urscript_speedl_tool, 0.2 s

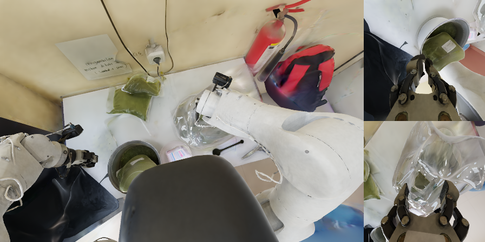R 147 744 286, 18 90 39, 91 -1 -41, 83. L -346 729 48, 32 95 -2, 93 -31 22, 0. Camera 951, 0 96 27, 100 0 0

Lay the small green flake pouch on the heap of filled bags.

speedl(in_tool([0.200, 0.139, -0.076, 0.01, 0.01, 0.00]), a=5) # right
rq_move(78) # right
speedl(in_tool([0.000, 0.000, 0.000, 0.00, 0.00, 0.00]), a=5) # left
rq_move(255) # left
